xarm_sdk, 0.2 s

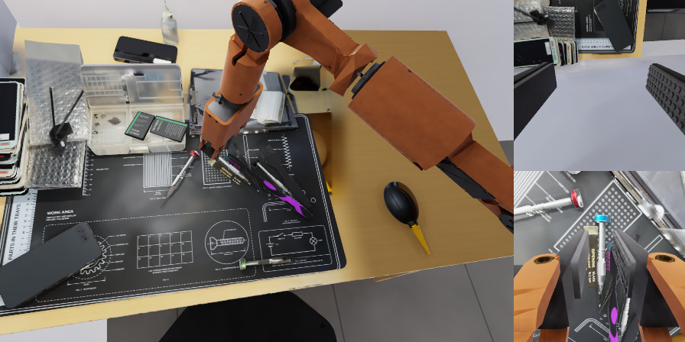R 492 46 58, 13 7 -99, 70 -71 5, 21. L 382 391 339, -3 -1 -100, -100 2 3, 73. Camera 200 88 608, 40 -17 -90, -13 -98 13
right.set_servo_cartesian([492.0, 46.0, 58.1, 177.3, -8.0, 45.0])
right.set_gripper_position(246)
left.set_servo_cartesian([382.3, 391.1, 339.4, 178.3, -0.7, -91.2])
left.set_gripper_position(850)

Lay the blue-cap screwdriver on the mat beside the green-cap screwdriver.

right.set_servo_cartesian([496.3, 45.3, 37.1, 176.8, -8.3, 44.4])
right.set_gripper_position(267)
left.set_servo_cartesian([382.4, 391.1, 339.5, 178.3, -0.8, -91.2])
